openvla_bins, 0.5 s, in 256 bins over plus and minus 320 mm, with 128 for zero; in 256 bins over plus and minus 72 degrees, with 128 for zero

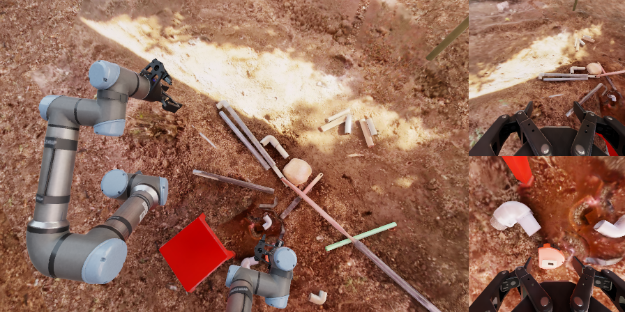R 173 454 1210, -1 33 94, 35 -88 31, 88. L -219 -212 976, 40 0 92, 59 76 -25, 88. Camera 1320, 0 -31 -95

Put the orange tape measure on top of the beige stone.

128 128 129 128 128 128 139 128 128 128 128 128 128 255
